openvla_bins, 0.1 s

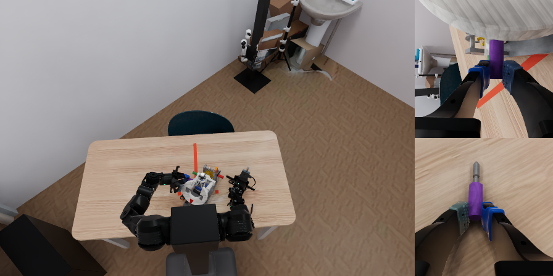R 206 220 1400, 39 -31 86, 88 41 -25, 15. L -106 209 1280, 86 0 51, -28 84 46, 15. Camera 1334, -1 -51 -86

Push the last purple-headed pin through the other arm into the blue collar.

127 127 127 128 127 126 0 128 128 128 128 128 128 0
